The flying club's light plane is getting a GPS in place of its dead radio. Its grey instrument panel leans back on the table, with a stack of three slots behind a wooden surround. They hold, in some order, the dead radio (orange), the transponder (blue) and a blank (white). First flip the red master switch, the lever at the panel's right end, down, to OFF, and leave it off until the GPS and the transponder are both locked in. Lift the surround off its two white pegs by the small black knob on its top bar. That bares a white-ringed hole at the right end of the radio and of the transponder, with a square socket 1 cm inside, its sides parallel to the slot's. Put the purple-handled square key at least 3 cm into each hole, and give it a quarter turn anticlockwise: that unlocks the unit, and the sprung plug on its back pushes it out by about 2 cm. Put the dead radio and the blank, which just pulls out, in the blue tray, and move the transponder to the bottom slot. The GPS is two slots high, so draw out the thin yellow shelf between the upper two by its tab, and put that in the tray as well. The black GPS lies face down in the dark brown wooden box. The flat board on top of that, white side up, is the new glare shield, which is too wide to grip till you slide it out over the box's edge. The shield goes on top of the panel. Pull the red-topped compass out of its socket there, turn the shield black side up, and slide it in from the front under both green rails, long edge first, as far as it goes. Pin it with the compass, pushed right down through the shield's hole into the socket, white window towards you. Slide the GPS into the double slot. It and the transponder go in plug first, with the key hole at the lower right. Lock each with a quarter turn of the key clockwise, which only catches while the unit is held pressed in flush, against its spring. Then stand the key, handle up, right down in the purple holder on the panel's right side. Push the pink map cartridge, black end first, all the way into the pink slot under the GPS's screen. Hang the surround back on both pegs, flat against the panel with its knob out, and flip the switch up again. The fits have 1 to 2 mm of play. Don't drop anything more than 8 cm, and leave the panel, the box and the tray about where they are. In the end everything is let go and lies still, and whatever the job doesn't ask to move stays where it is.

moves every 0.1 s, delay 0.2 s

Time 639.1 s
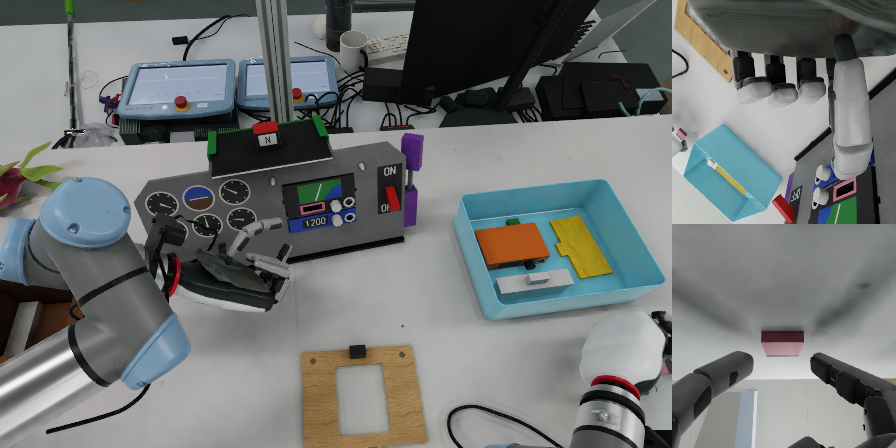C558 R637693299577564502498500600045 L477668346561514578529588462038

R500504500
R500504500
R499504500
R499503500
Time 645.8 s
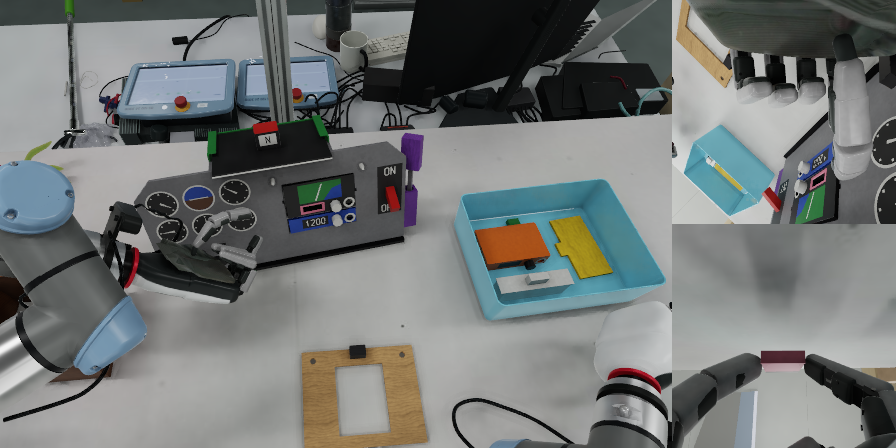C558 R637682298576564501498500600033 L464663348561514578529588462038

R501498501
R501498501
hold
hold
hold
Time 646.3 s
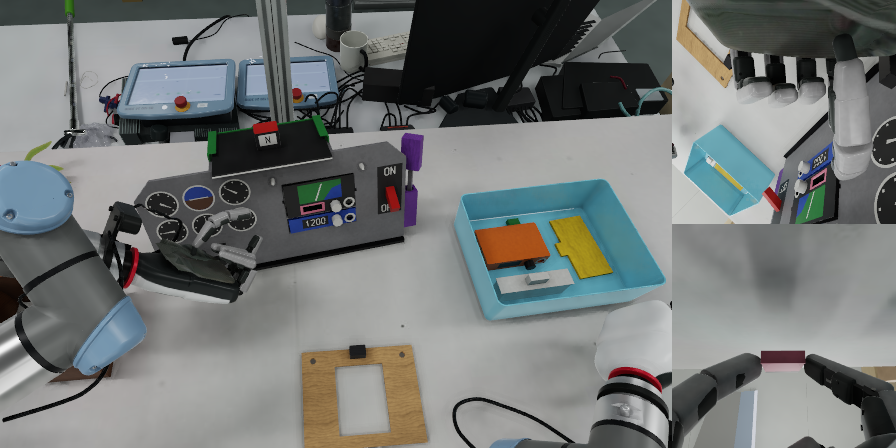C558 R637682299577564502498500600033 L464663348561514578529588462038

hold
R498501499499501502490
R492503497497502506490
R481505494493503512490
R465506493489503519490
R447504494486501525490
R429499496484496530490
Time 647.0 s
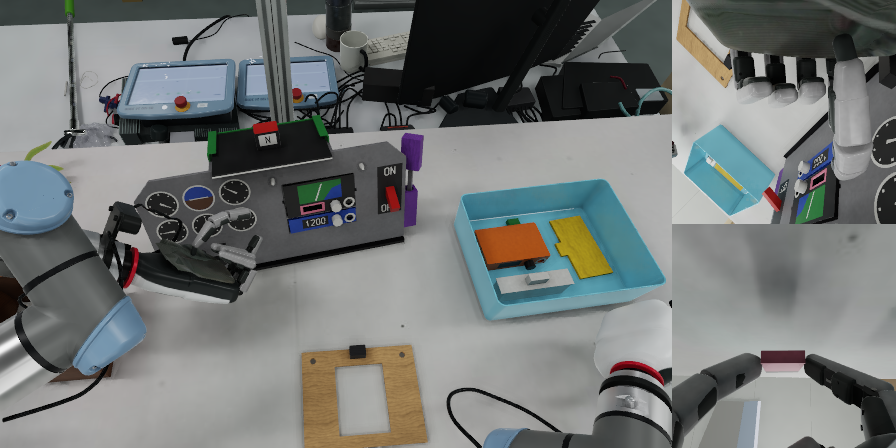C558 R633683297571571496501505600033 L464663348561514578529588462038

R412489500484489533490
R399474504487482534490
R391456508491475534490
R392439509496470532490
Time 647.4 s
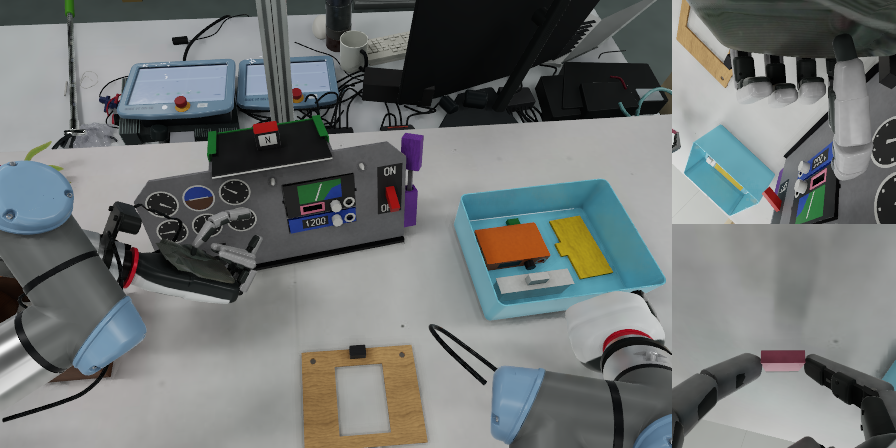C558 R612682296546587484492522597033 L464663348561514578529588462038

R399426509501466529490
R412421506506467524490
R429425503510470520490
R448438500510477515490
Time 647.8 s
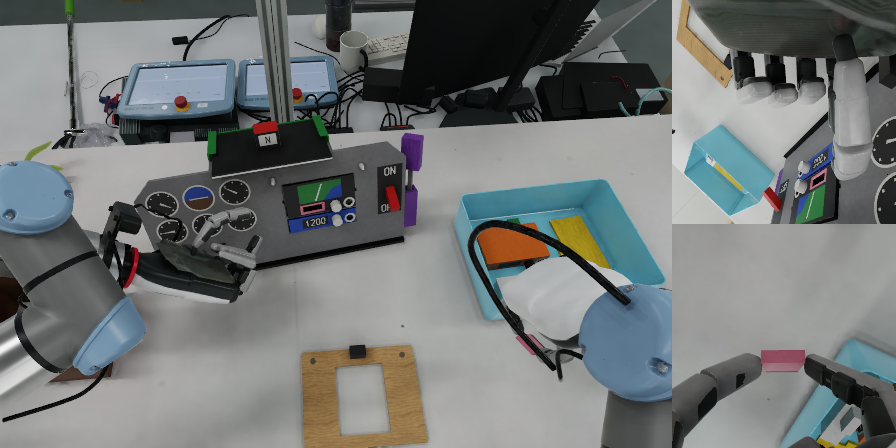C558 R570659298510599488446515583033 L464663348561514578529588462038

R469459499507486509490
R486481499503494504490
R495495500
hold
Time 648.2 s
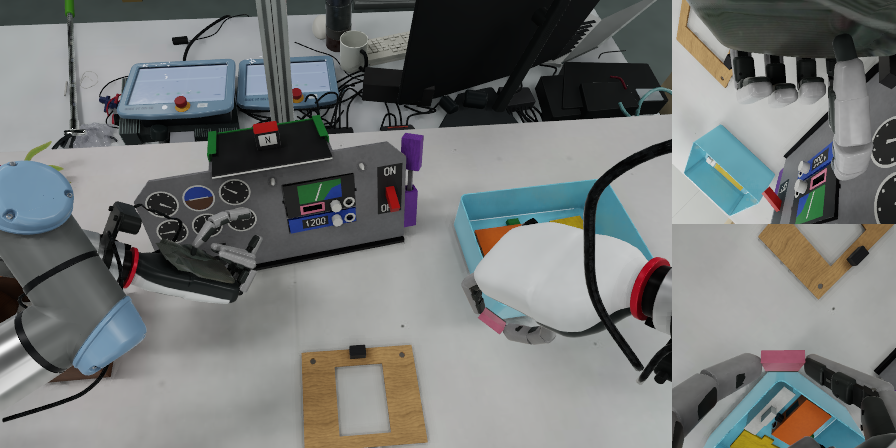C558 R553639298495600499425497567033 L464663348561514578529588462038

hold
hold
R495502502500498499490
R483509510502493498490
R466519522505486497490
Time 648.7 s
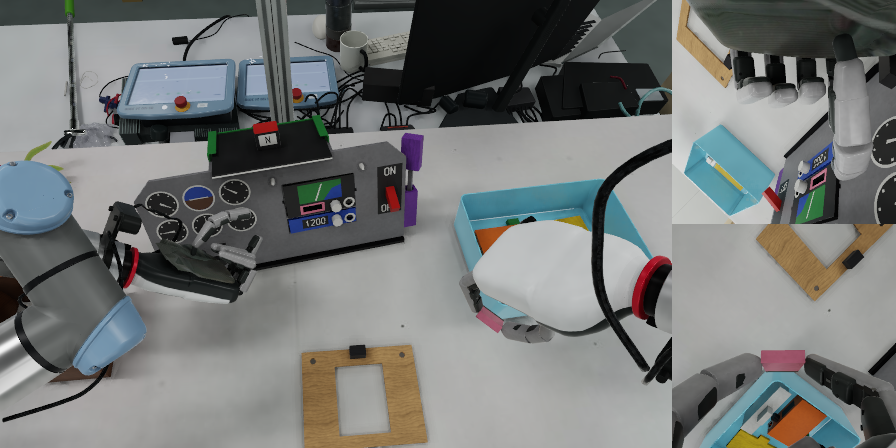C558 R553639298494600500425496566033 L464663348561514578529588462038

R449528534509479496490
R437533545512473494490
R429534554516469494490
R426532562519467494490
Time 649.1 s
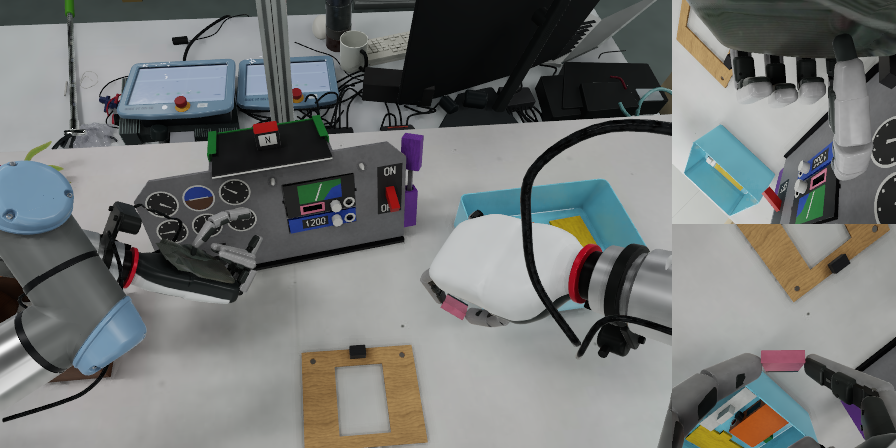C558 R540646307498600506414495550033 L464663348561514578529588462038

R427529565521466495490
R430523565522467496490
R438517560522470497490
R447511552520475498490
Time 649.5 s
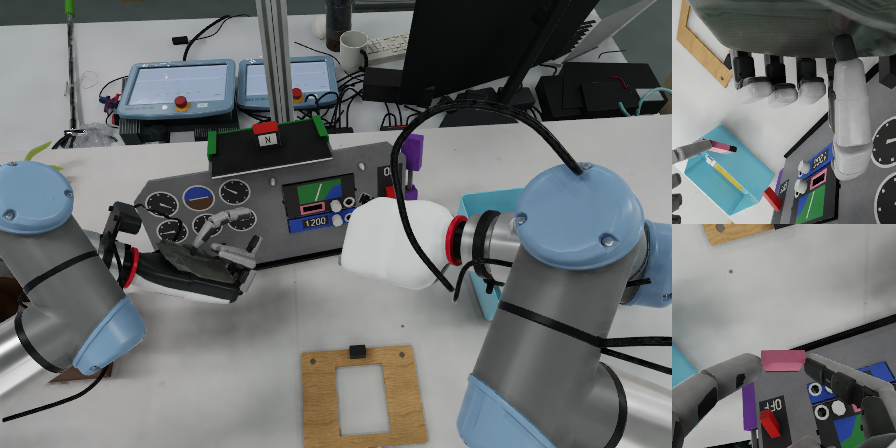C558 R514658328498596528401494510033 L464663348561514578529588462038

R459507540516481499490
R474503525510488499490
R488500511505494500490
R496499503
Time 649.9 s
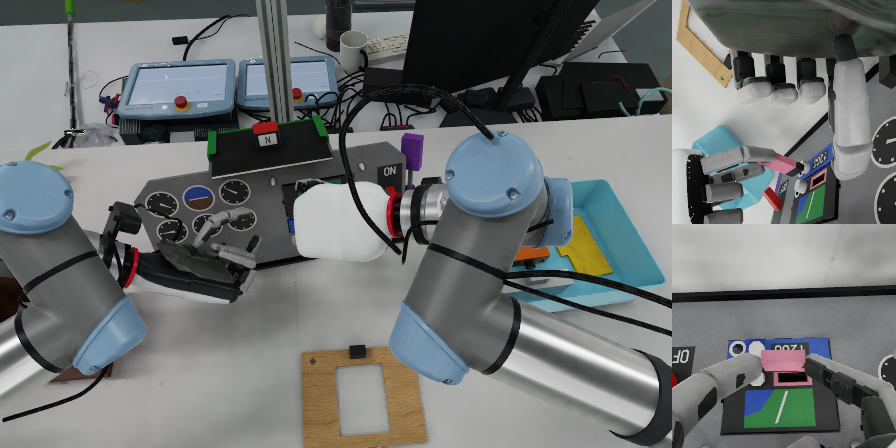C558 R496662345488587548402498480033 L464663348561514578529588462039

hold
hold
hold
R500500504
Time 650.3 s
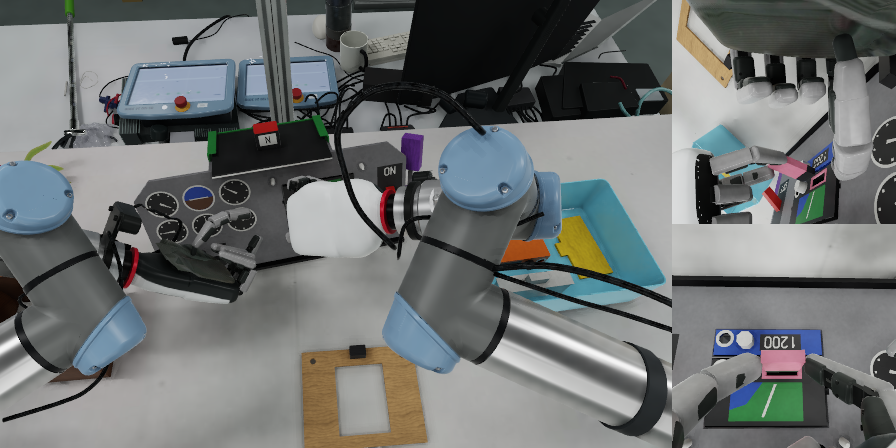C558 R494662347487586550403498476033 L464663348561514578529588462039

R499501506499499501490
R499502508498498501490
R498500505
R498500505
R498500505
R497501505
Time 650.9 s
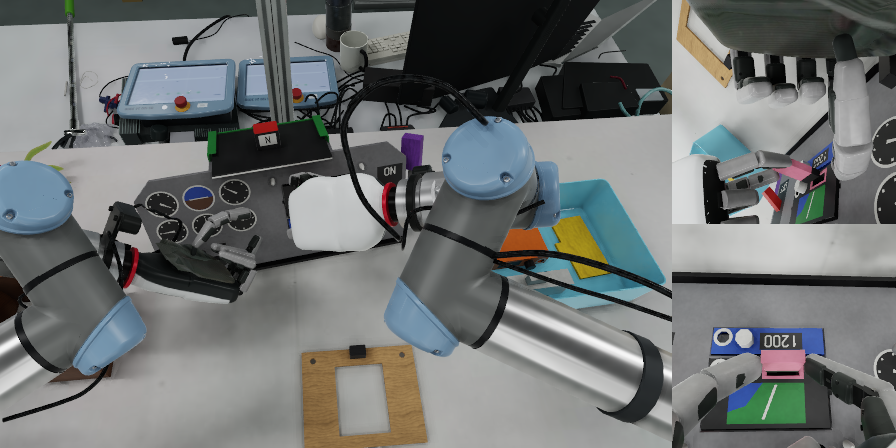C558 R494663349485586548403497475033 L464663348561514578529588462039

R498500504
R497500504
R498500504
R497500504
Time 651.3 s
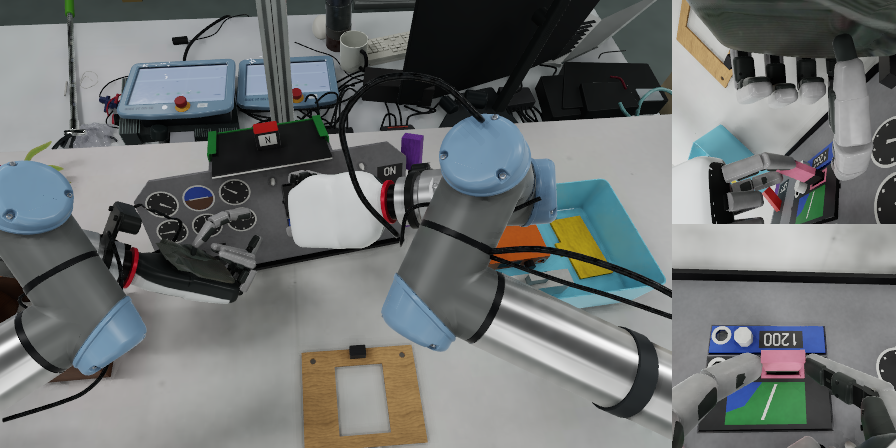C558 R494663350485586548403497475033 L464663348561514578529588462039

R498500504
R498500504
R498501503
R498500503
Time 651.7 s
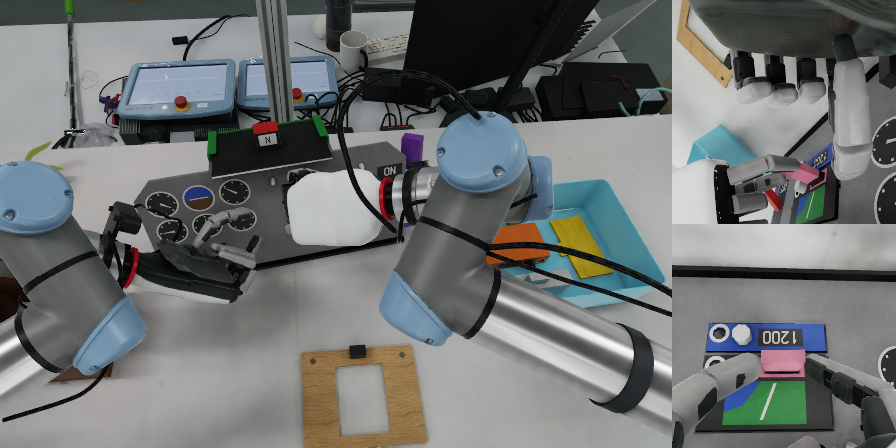C558 R493664352485586548403497475033 L464663348561514578529588462039

R499500502
R499500502
R499500503
R499500503
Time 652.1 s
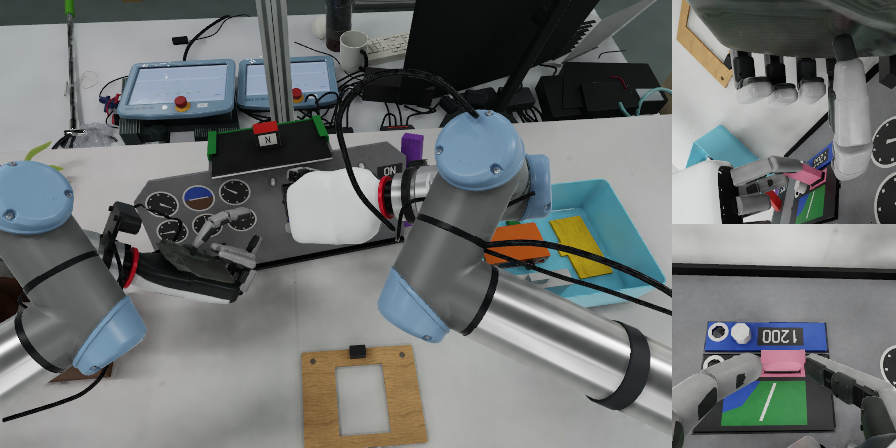C558 R493664352485586548403497475033 L464663348561514578529588462039

R498500503
R498500503
R498500504
R498500503
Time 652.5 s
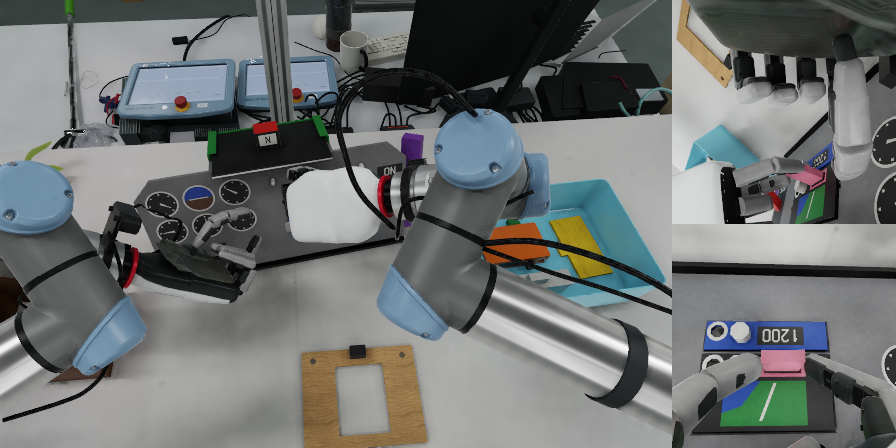C558 R493664353485586548403497475033 L464663348561514578529588462039

R498500503
R499500502
hold
hold
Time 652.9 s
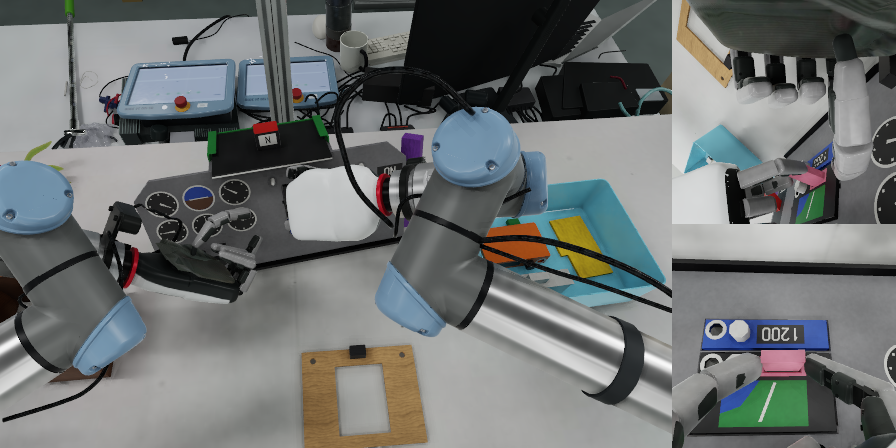C558 R493665354485586548403497475033 L464663348561514578529588462039

hold
R499500502502500501490
R498501504505500502490
R498502505507500502490
R499502502504500501490
R499501501503500501490
R499501501503500501490
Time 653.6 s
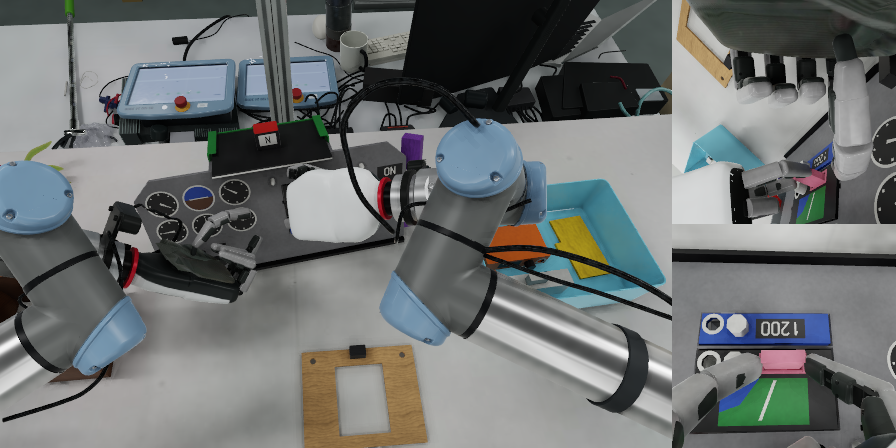C558 R492665356483583553403497475033 L464663348561514578529588462039

R499501502505500501490
R499502502504500501490
R499501502503500501490
R499501502503500501490
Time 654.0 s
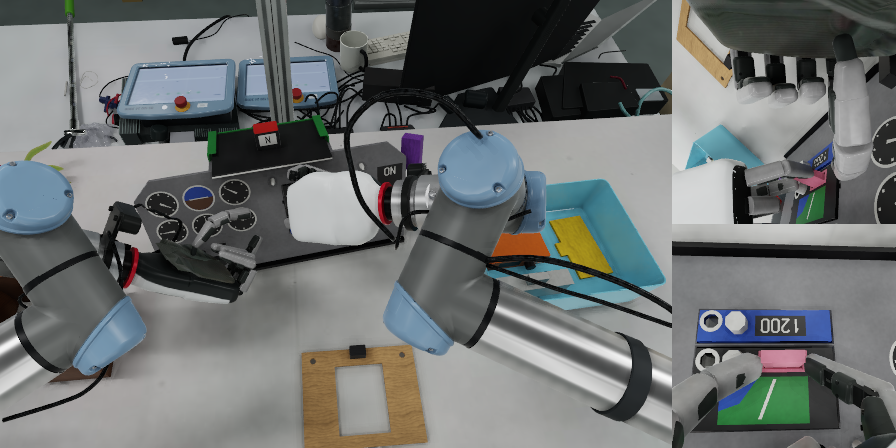C558 R492665357483581556403497474033 L464663348561514578529588462039

R499502502
R499502502503500500490
R499502502
hold
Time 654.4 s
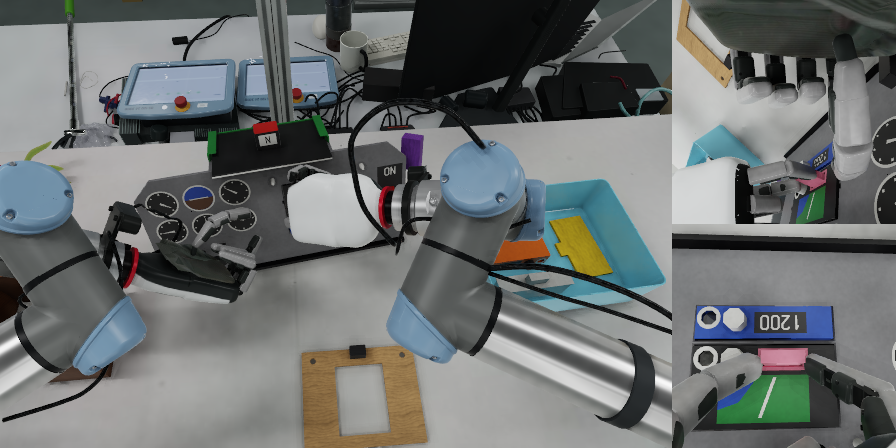C558 R492665358482579559403497474033 L464663348561514578529588462039

R499502500502500501490
R499502501
R499502502503500501490
R499501502
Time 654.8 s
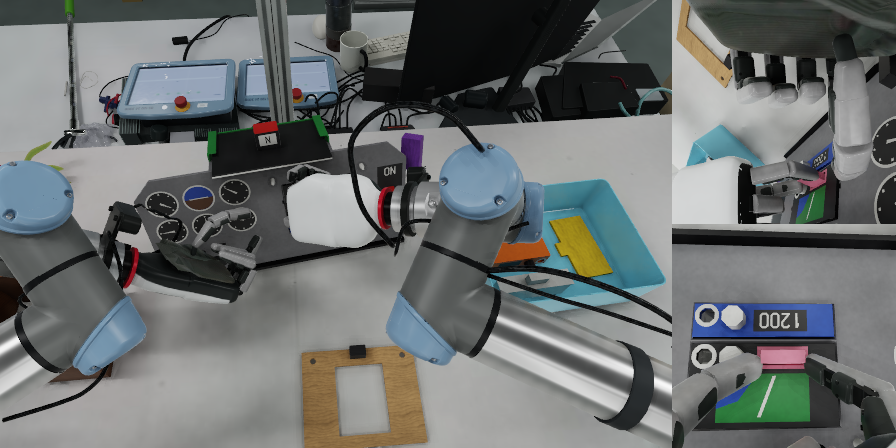C558 R491665358482578560403497474033 L464663348561514578529588462039

R499502502503500500490
hold
hold
hold
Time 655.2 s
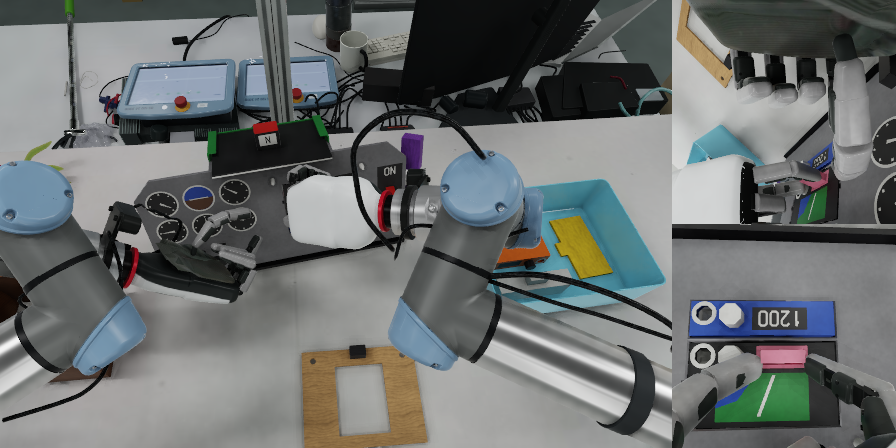C558 R491666359481576563403497474033 L464663348561514578529588462039

hold
hold
R500501501
hold
R500501502
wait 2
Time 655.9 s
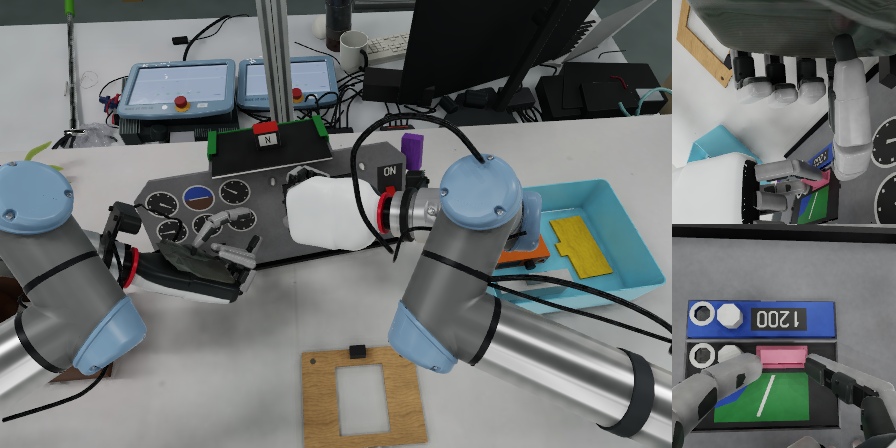C558 R491666359481575563403497474033 L464663348561514578529588462039

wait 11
R501500501
R500500500
R500500500500500500519
R501500500500500500519
R501500500500500500519
R501500500500500500505
R501500500500500500505
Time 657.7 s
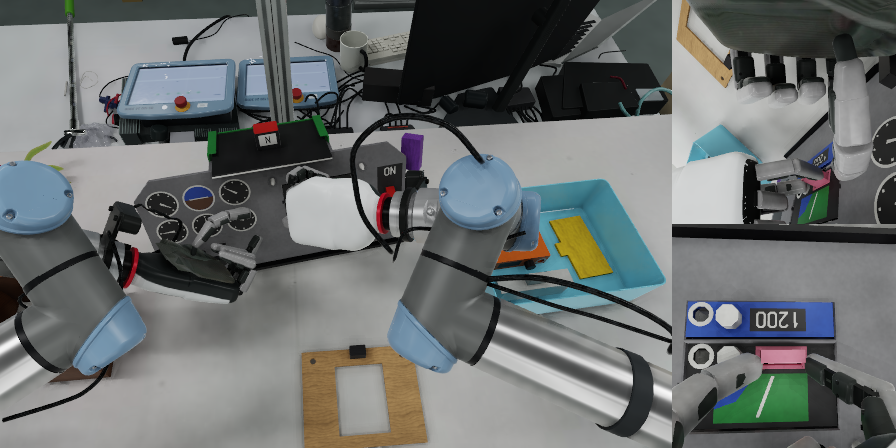C558 R491666359481575563404497474033 L464663348561514578529588462039

R501500500500500500505
R500500500500500500505
R501500500500500500505
R501500500500500500505
R501500500500500500505
R501500500500500500505
R501500500500500500505
R501499497500500500505
R502498494500500499505
R502498494500500499505
R501498494500500500505
R501498494500500500505
